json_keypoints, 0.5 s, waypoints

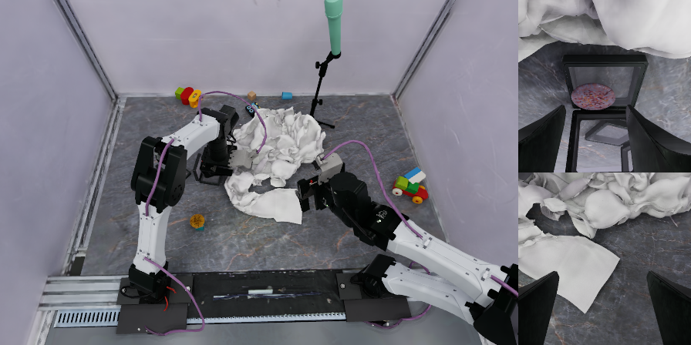R 243 -130 165, 81 37 -45, 43 -91 1, 85. L 384 176 37, -2 2 -100, -99 16 2, 58. Camera -144 43 902, 51 -3 -86, -3 -100 2
{"right": {"points": [145.5, -174.6, 218.6, 220.6, -81.9, 164.2, 265.4, -177.4, 165.7]}, "left": {"points": [386.2, 173.3, 157.4, 345.6, 181.9, 38.2, 422.8, 169.4, 36.7]}}

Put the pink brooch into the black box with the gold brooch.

{"right": {"points": [145.5, -174.4, 218.5, 220.5, -81.6, 164.1, 265.5, -177.3, 165.5]}, "left": {"points": [385.8, 176.9, 140.6, 346.1, 185.6, 21.1, 423.1, 172.2, 20.1]}}
